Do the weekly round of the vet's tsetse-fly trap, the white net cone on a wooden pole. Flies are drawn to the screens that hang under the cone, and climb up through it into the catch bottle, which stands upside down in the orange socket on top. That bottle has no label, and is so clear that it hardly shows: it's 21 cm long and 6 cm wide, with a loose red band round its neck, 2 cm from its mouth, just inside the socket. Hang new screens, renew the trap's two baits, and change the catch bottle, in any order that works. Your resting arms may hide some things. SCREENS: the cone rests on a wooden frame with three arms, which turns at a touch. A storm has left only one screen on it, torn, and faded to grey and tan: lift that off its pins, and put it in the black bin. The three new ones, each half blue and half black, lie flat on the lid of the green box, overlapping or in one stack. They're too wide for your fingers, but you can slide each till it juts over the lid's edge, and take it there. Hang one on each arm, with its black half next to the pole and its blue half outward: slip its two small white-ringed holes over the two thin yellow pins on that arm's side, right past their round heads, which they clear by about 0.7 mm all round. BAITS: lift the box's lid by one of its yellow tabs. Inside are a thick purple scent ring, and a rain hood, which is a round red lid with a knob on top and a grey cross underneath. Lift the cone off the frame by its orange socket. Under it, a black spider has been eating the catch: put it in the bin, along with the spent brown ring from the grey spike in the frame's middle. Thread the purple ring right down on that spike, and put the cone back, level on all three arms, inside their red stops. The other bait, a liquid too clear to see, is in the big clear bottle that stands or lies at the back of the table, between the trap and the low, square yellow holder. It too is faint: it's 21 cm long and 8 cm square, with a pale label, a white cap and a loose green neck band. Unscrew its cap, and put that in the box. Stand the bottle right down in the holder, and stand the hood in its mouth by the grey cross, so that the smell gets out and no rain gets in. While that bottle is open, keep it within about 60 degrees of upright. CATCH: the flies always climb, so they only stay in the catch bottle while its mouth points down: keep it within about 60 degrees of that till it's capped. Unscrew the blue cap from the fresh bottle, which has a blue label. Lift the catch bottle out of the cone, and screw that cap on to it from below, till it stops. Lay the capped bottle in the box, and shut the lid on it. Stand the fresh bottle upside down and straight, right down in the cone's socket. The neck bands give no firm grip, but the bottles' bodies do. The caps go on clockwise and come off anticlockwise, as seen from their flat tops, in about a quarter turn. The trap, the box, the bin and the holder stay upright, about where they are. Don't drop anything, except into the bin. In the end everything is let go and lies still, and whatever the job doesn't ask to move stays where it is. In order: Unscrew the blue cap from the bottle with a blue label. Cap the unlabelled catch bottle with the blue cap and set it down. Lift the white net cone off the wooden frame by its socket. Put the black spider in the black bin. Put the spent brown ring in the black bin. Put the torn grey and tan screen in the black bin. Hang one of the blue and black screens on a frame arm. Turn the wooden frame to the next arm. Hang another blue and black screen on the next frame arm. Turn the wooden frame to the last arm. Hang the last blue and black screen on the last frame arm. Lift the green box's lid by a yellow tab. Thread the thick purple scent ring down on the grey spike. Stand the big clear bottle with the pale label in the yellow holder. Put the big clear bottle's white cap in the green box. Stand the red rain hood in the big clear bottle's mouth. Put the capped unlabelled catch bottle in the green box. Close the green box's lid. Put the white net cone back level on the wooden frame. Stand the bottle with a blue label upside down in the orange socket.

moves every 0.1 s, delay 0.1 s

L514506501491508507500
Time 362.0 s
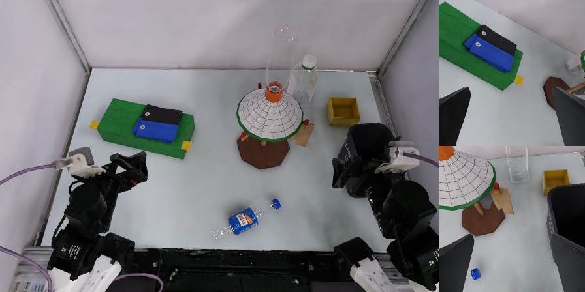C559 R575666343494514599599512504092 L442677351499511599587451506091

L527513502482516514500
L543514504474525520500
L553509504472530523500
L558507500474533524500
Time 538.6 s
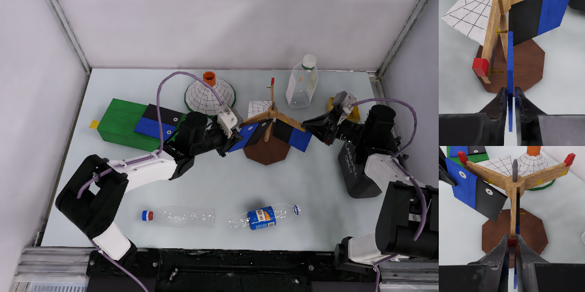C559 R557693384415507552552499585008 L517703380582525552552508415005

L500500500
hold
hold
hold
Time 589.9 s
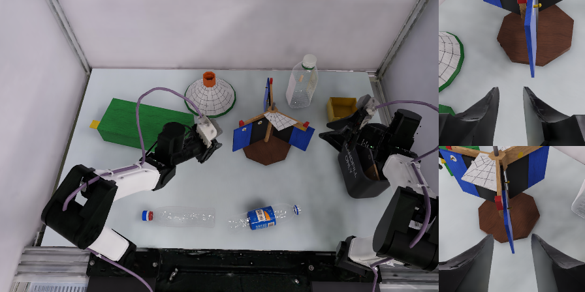C559 R571692381421513560561507579045 L500712380574528562556525421026

R461464522482519477493 L469516493533486540500
R448478529478521477490 L466509494534487540506
R446495533476523479495 L466502495535488539500
R453507527479521483500 L462500498532489539506
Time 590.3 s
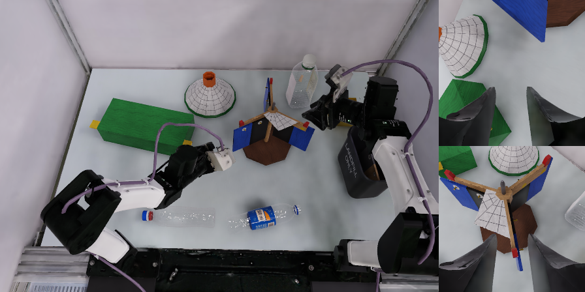C559 R552677388430534563567500574036 L494720376556533576544566439033

R462508519484518486500 L460502500529489539500
R486504509491515490500 L457506504523489537500
R500496506497511494500 L456508505518489535500
R509496505499509497500 L460508505513490529500
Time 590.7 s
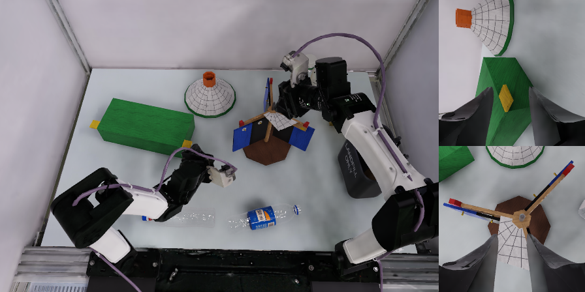C559 R537679393442552563574502567035 L483724377538530588517591461037

R508497505499506498500 L465508504509492524500
R506495505500504499500 L474504502506494515500
R504493506501503500500 L482501500504496508500
R502494505 L490499497503497503500
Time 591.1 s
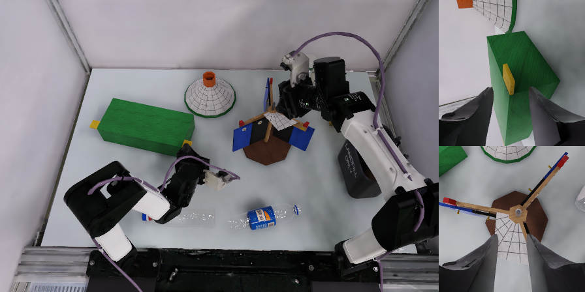C559 R539680393446554564577501563035 L475727380525530592497595470037

R501498504 L493501496
R501500503 L493503495
R501500502 L494504495
L495503495
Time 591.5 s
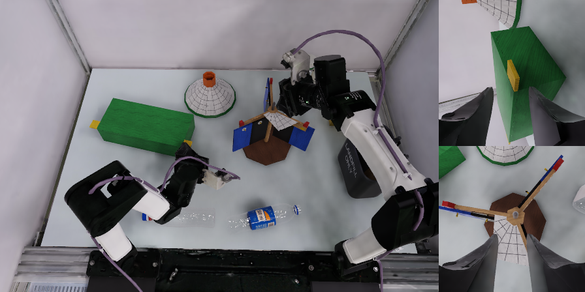C559 R539679394447554565578501562035 L473726380523528593496596472037

L498502497
hold
hold
hold
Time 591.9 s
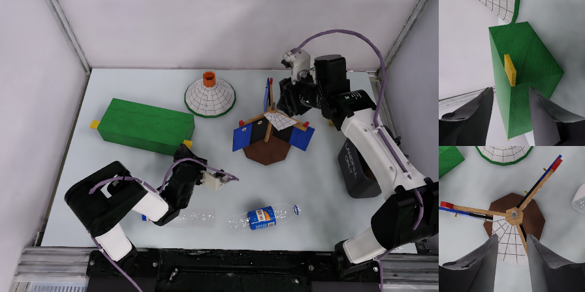C559 R539679394447554566578501562035 L472726379522528593496596472037

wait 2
R496503505502500500500
R493506511503500500500
R491512515503500500500
R490518517
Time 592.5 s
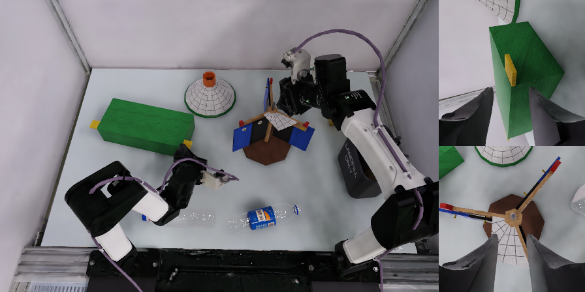C559 R539679395447553566579501562035 L472726379522528593496596472037

R488523516
R487525514
R486528510
R486531508498499499500
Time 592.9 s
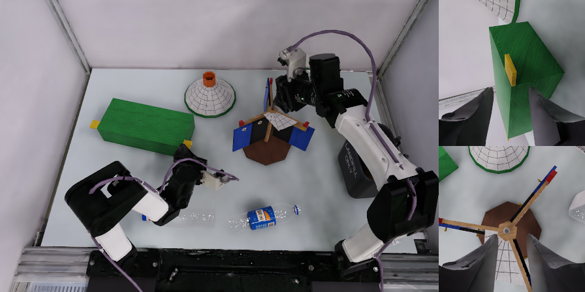C559 R537682400448552568579500561035 L472726379522528593496596472037

R489525504
R492518502
R494513499
R495510498
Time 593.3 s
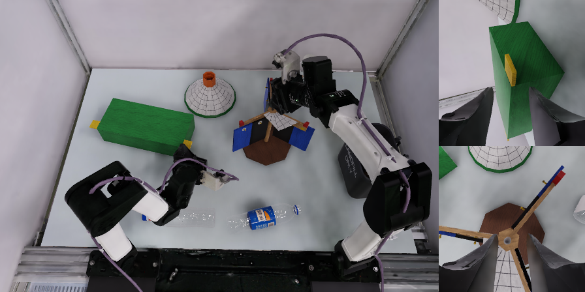C559 R535687402448553567579500562035 L472726379522528593497596472037

R495511498
R495511497
R496510497
R497507498
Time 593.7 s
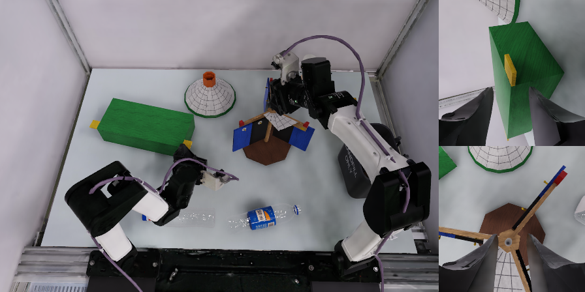C559 R535688402447553566578500562035 L472726379522528593497596472037

R499503500
hold
hold
R500501500500500500465
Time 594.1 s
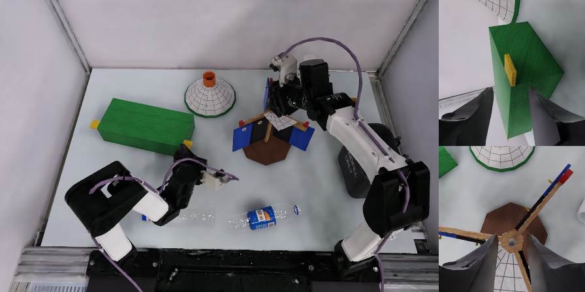C559 R534689402447553566578500562035 L472726379522528593497596472037

R500501500500500500465
R500501500499500500479
R501501500500500500493
R500501500500500500492
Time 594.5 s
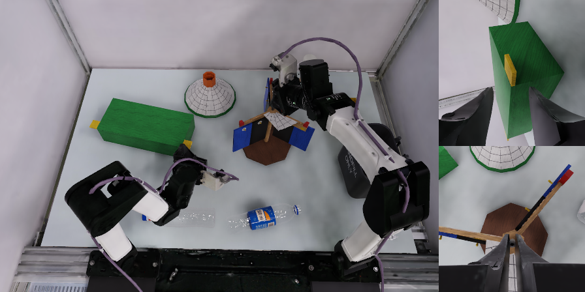C559 R534689402447553566578501562008 L472726379522528593497596472037

R500501500500500500492
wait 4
R500498500
R500494499500501500492
R497494495
R495494492
R492494488
R490494486501499500492
R491498485
R491502484500496500492
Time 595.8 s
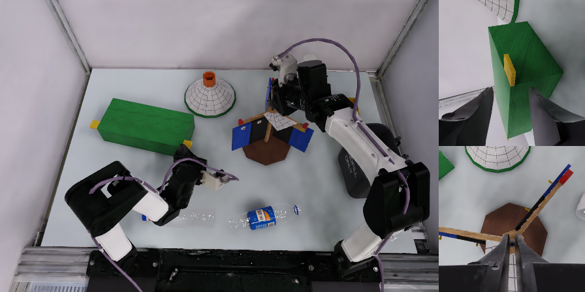C559 R534689402451553569581500558008 L472726379522528593496596472037

R491502484499495500492
R491502484497495500492
R491502484497494500492
R491502484497494500492
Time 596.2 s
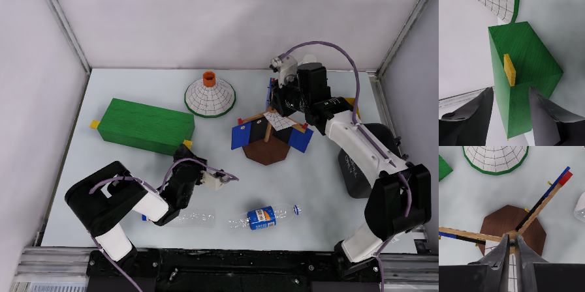C559 R534689402451551571582499557008 L472726379522528593496596472037

R491502484497494500492
R491502484497494500492
R491502485496495500492
R492502485496495500492
R492502487496495500492
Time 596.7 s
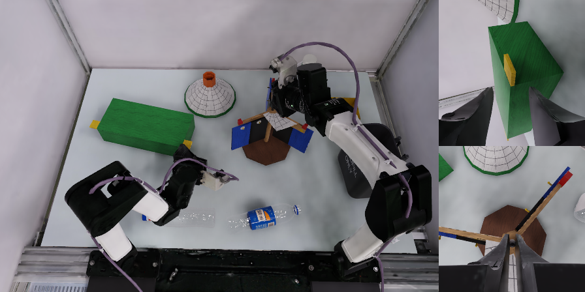C559 R534689401451551571582498558008 L472726379522528593496596472037

R493503488496496500492
R494503490496496500492
R494503492497496501492
R495503494497497501492
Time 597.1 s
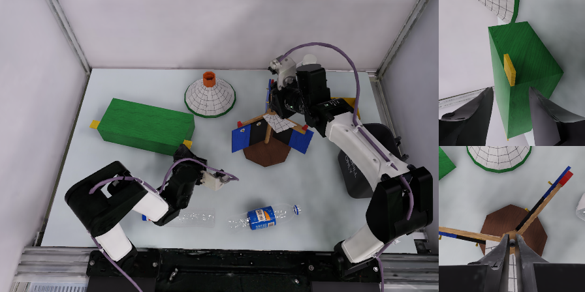C559 R533689400450552570581498559008 L472726379522528593496596472037

R496503495497497501492
R495503496498498501492
R496503497498498501492
R496503497
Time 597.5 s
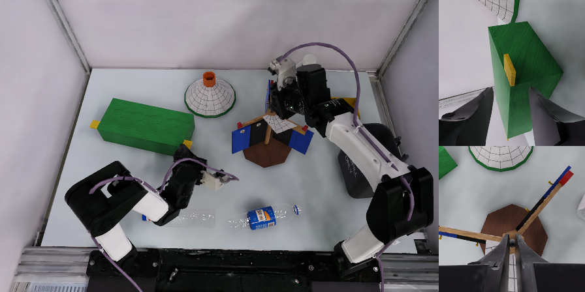C559 R533689399450552569580498560008 L472726379522528593496596472037

R497503498
R497503498
R498503499
R499502499
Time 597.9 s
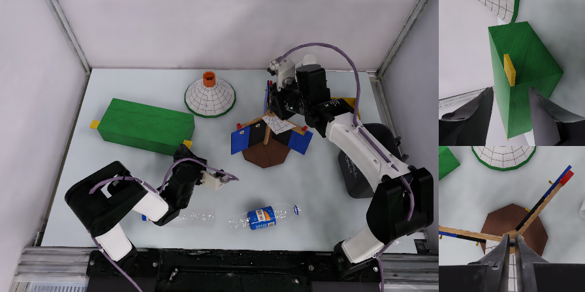C559 R532689398449552568579499561008 L472726379522528593496596472037

R499502500
R500502501
R500502501
R500502501
R500502501
R500502501
R500502502
R500502502
R501502502499501500528 L505502510500506499500
R501502502499501500528 L510503520501512498500
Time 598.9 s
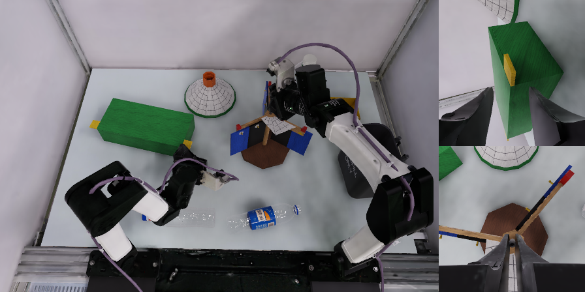C559 R532689398448553567579500562009 L472727379522529593496596471037

R501501502499501500525 L510505527501511498500
R508498510502504500500 L510500531503509497500
R508498510502505500500 L516492530505507496491
R508498510502505500500 L516493529504504496491
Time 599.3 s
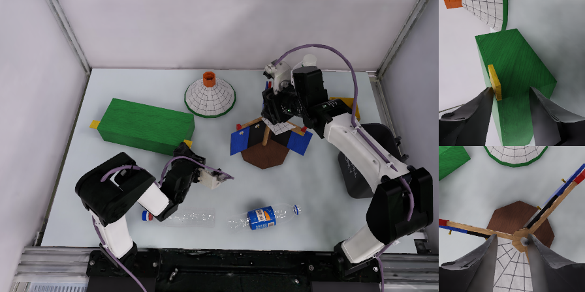C559 R530690395445554564576501564036 L472732385528532591494595469037

R508498510502504500500 L513494520503503497493
R508498510502504500500 L510497513502503498500
R515489498501503499500 L506495507
R522477487500503498500 L505495506
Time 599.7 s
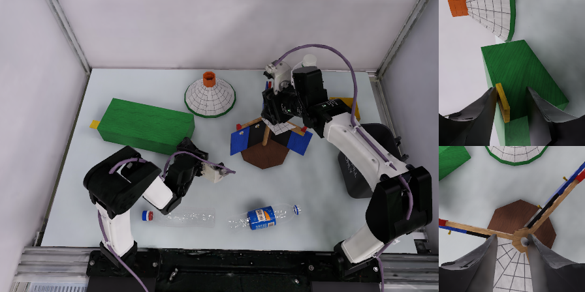C559 R530691396445555563577503564036 L474731389530529591495595471030

R531461478503503499500 L511496498489511493500
R538444474507504501500 L518496491477520487500
R553438470513507503500 L519479493472523480500
R565444466515510503500 L520463497472523476500
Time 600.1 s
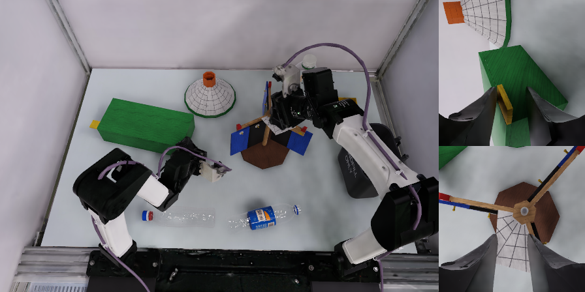C559 R537687388446559560578508562036 L475730389539535585498593462030

R571462457515513503500 L520459505472521477500
R570482449512514501500 L520456510472520478500
R563498445511515500500 L519456517472519479506
R558502444512515499500 L517458519471518481506
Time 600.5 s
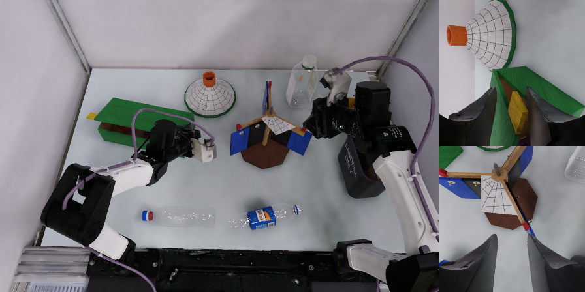C559 R557675374453548574586508550036 L479717393561543566509579440030

R546506454512514497500 L515469522468517485507
R537507463511512496500 L513481522465517488500
R521506482508507495500 L512489525466516491500
R513504494505503495500 L510492526467515492500
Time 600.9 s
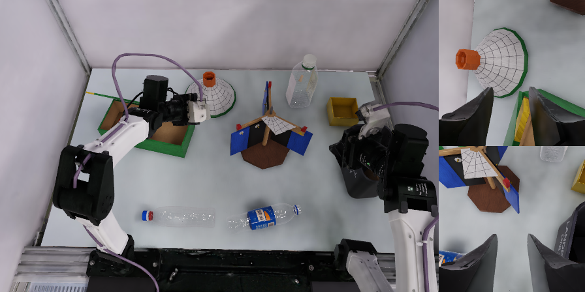C559 R570676358464539585593505537036 L483704406576547545510560421037

R509503503503502495500 L509492531476512494500
R508501505504502495500 L508492535483510496500
R508500505504502495500 L504494518490507497500
R509499505504502494500 L501494503494505498500
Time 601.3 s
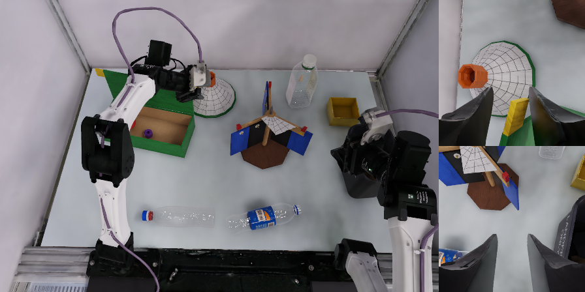C559 R571677356464539585593506536036 L487702421582551527504542409037

R509497505505502495500 L498492489496504498500
R508495505505502495500 L500489489497504498500
R507495504504502497500 L500490490498503498500
R504495504503502498500 L500490492499503498500
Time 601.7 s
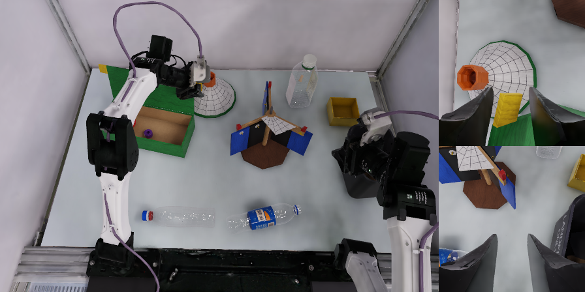C559 R572678356465539585593502537036 L487703422582552524503538408037

R503496503 L500492494
R501498501 L500493495
L501494497
L501494498
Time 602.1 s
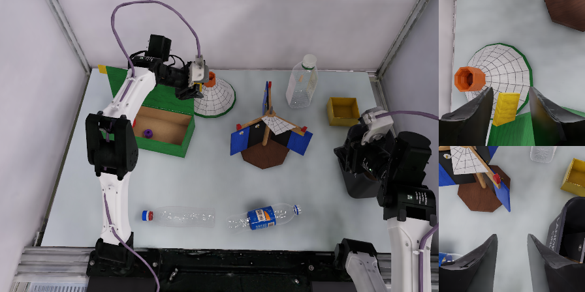C559 R573677357468537587594500535036 L486702421583551521501537407037

L501494499
L501495500
L501495500
L501495500
L501495500
L501495500
L501496501
L501497501
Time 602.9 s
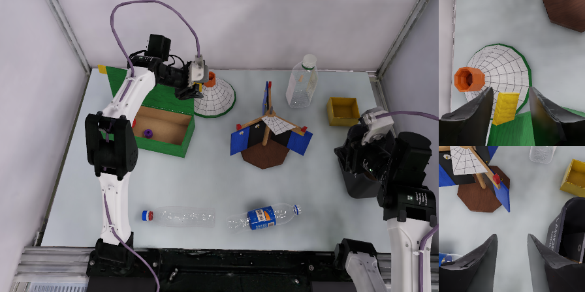C559 R573677357468537587594500535036 L486701420583551521501537407037

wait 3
L491496495499501500500
L482493489497502501500
L472485487498501501500
L463479488
